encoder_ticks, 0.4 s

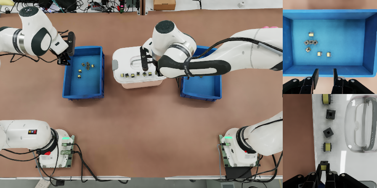R joints 26 12 27 -116 -7 127 -39, 356 -67 194, -1 -1 -100, 99 11 -1, 13. L joints 0 -16 -12 -146 -4 130 77, 418 439 212, -1 0 -100, -100 -6 1, 34. Camera -87 23 1040, 35 0 -94, 0 -100 -1
2340,2183,2359,724,1973,3493,1604,13,2043,1864,1906,386,2006,3532,2926,34

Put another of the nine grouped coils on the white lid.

2349,2221,2353,746,1949,3513,1626,0,2043,1864,1906,386,2006,3532,2926,33
